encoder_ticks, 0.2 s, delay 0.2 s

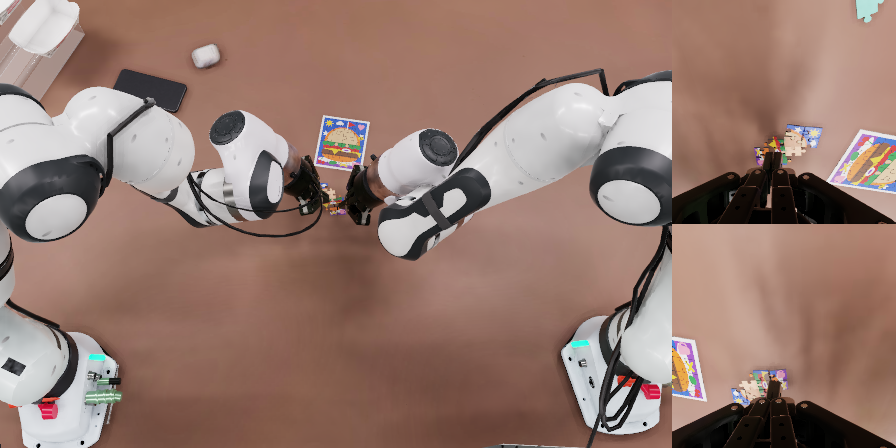R joints 32 28 25 -136 18 184 124, 318 -20 38, 9 39 -92, -100 0 -10, 0. L joints -34 29 -25 -129 -49 175 -97, 336 26 39, 1 -42 -91, 100 3 -1, 0. Camera -187 17 1302, 34 -1 -94, -3 -100 0
2408,2361,2338,500,2255,4143,3459,0,1656,2376,1765,579,1496,4042,945,0

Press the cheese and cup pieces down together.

2369,2397,2378,508,2256,4187,3443,0,1645,2402,1775,602,1512,4048,929,0
